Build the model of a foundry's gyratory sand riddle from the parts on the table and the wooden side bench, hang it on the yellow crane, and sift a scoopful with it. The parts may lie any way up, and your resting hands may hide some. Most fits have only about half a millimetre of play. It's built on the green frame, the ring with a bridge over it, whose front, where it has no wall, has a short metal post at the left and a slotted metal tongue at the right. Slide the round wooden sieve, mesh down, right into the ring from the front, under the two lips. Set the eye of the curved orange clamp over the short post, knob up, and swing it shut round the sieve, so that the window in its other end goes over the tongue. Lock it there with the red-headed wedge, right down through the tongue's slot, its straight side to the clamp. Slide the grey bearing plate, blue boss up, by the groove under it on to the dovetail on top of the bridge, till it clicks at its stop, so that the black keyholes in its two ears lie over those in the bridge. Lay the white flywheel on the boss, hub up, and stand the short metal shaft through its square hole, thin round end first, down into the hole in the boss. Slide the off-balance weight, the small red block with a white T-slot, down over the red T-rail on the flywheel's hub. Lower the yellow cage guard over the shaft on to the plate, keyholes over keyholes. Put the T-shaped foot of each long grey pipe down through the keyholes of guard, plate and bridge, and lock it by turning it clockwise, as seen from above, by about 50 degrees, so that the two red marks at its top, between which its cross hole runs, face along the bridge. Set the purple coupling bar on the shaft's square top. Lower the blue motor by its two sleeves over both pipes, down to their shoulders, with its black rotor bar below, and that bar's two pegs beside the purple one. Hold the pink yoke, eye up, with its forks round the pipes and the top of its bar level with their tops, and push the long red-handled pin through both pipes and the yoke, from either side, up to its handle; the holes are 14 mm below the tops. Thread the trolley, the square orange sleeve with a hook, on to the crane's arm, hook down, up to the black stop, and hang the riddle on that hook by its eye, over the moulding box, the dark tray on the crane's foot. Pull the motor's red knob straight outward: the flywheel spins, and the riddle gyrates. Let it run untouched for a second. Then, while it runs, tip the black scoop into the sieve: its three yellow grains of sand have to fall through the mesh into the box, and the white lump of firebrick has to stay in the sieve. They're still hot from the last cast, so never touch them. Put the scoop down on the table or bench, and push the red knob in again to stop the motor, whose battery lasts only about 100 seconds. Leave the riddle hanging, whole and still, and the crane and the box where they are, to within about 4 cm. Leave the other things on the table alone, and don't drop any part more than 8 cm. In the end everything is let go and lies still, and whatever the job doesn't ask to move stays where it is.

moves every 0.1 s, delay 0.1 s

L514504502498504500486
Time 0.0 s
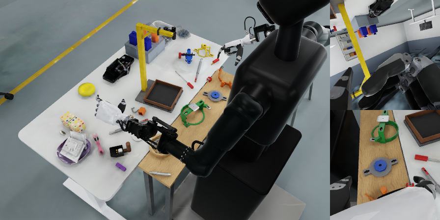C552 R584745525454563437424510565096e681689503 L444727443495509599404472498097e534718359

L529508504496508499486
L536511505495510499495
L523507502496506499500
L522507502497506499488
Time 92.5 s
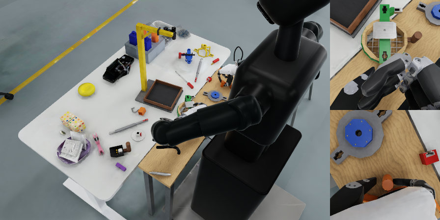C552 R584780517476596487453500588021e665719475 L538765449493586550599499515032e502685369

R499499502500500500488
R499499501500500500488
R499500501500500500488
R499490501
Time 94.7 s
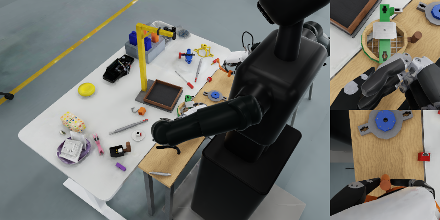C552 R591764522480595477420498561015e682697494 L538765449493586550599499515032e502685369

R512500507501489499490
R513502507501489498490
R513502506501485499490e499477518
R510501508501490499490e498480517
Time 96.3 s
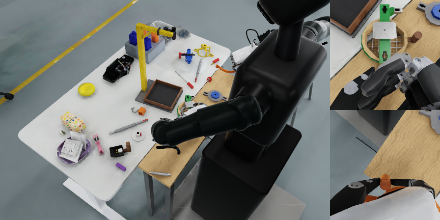C552 R607770528500596471400500498015e677682510 L538765449493586550599499515032e502685369

R499502509503496500490
R499503506501497501490
R501506502500498500490
R501506501500498500490e492498507
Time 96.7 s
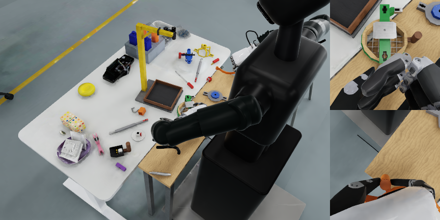C552 R608772530502596472400500493015e674682512 L537765449493586550599499515032e502685369

R500504500e492495508
R496500507
R498502504
R499505500
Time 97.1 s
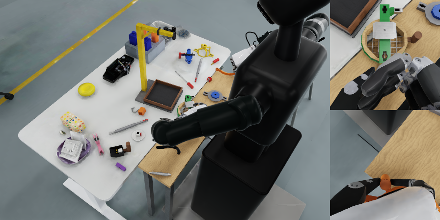C552 R608773530502596472400500492015e672681514 L537765449493586550599499515032e502685369

R499505499
R499505499e494498505
R499504500e493497506
R496500506
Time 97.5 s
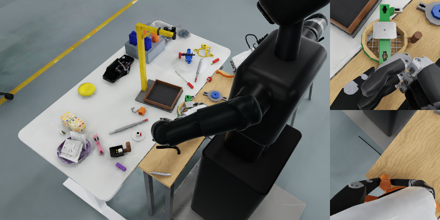C552 R609776529503596471400500492015e671682515 L537765449493586550599499515032e502685369

R498503503
R500505500
R499505499
R499503499
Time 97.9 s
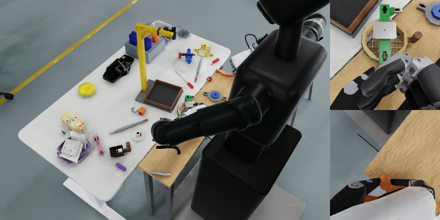C552 R608777530502596472400500492015e670683515 L537765449493586550599499515033e502685369

hold
Re496498503
Re496498503
R498498504
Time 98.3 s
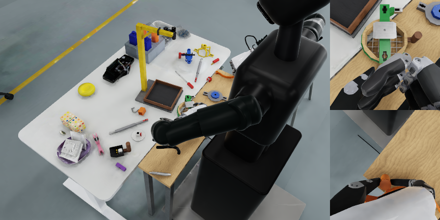C552 R608778529502596471400500492015e669683516 L537765449493586550599499515033e502685369

hold
R501501498
R501501498
hold
